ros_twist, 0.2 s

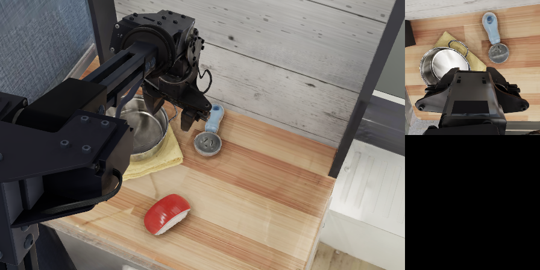R 356 55 82, 8 11 -99, -12 -99 -12, 41. Camera 5 -133 617, 52 22 -83, 39 -92 0

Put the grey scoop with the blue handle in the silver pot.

twist: {linear: {x: 0.126, y: -0.086, z: -0.004}, angular: {x: -0.32, y: -0.21, z: 1.17}}
gripper: {position: 0.042}
